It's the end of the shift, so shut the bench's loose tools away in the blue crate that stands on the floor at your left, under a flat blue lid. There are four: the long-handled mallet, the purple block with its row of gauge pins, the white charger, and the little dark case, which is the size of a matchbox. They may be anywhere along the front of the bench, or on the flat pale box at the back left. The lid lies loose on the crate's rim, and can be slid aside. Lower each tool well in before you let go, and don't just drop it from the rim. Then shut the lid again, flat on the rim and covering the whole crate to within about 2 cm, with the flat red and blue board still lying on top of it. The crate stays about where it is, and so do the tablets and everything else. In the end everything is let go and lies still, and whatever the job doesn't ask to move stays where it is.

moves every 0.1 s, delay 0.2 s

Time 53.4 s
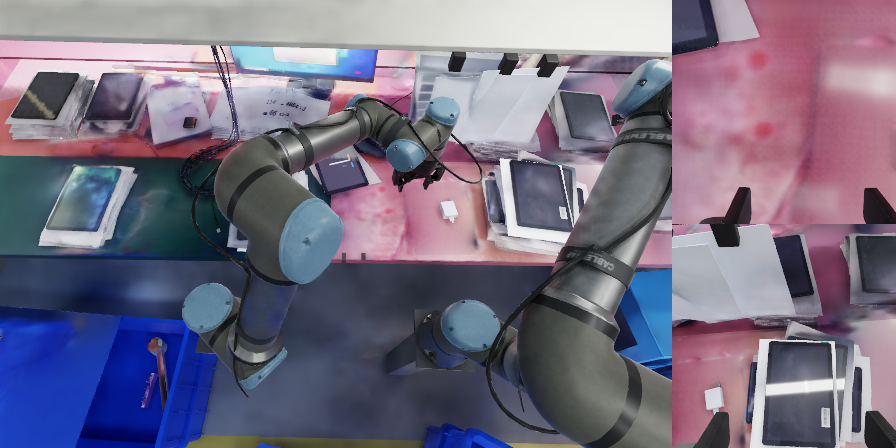C563 R654631374504586550600500493087 L566723392500600500599500515075

L568534504
L553531503
L526519501
L511509500
hold
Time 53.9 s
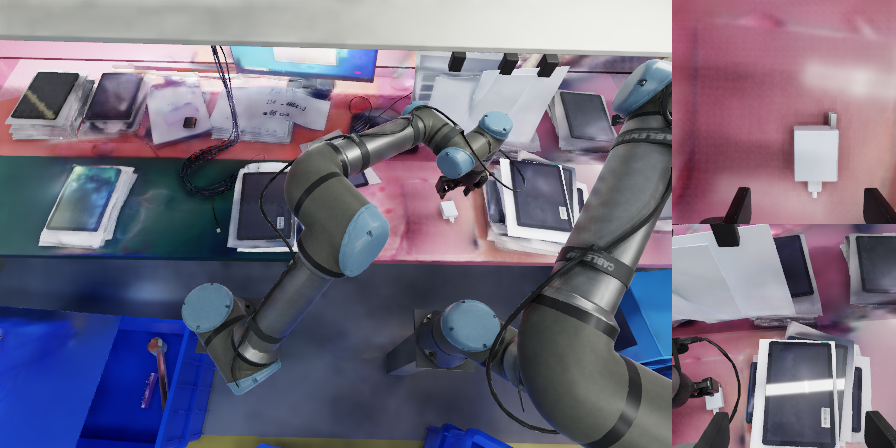C563 R654631374504586550600500493087 L599735393500600501599500516075

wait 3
L501514501
L502528502
L503543502499501500500
L502548501
L501543501
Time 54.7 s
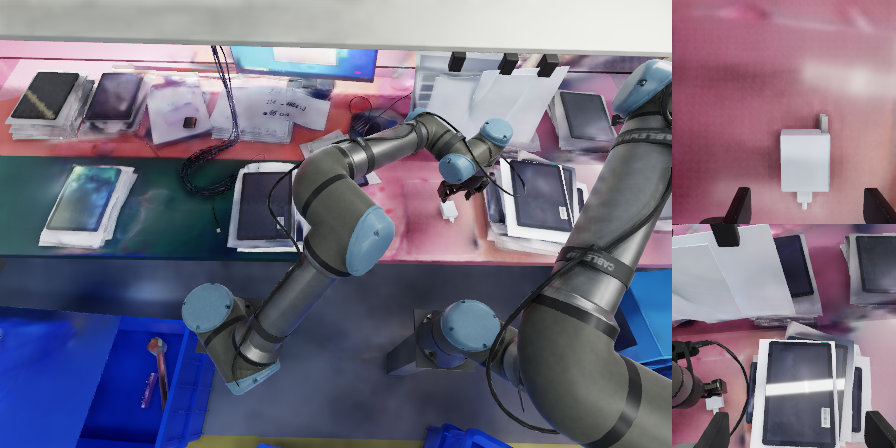C563 R654631374504586550600500493087 L600742393500600500599500516075

L500534501
L499518500500500500460
L499509500500500500460
L499502500500500500460
L501500501500500500460
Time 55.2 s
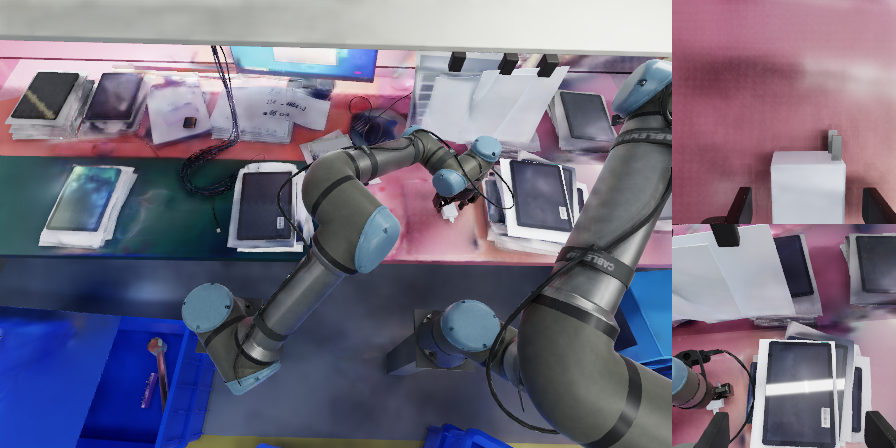C563 R654631374504586550600500493087 L601756394500600500599500515074

L500500501500500500460
L500500501500500500460
L500501501500500500460
hold
hold
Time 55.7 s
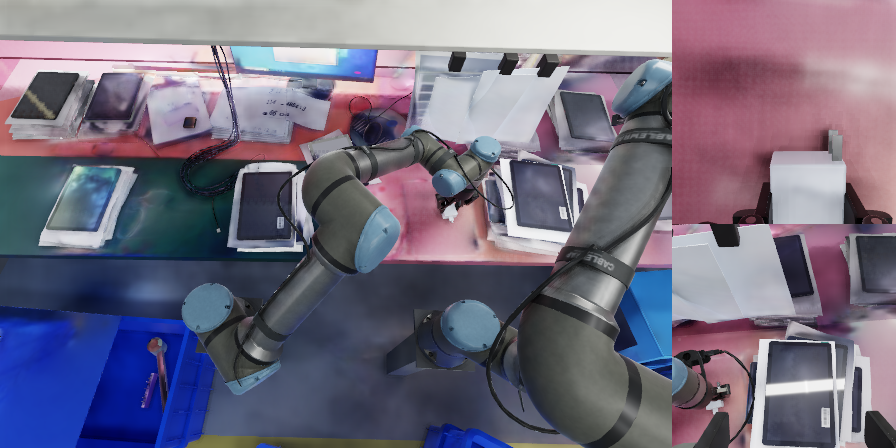C563 R654631374504586550600500493087 L601757394500600500599500515045

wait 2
L500489500
L500478500
L500459500
L500448500
L500448500
L500455500
L500474501
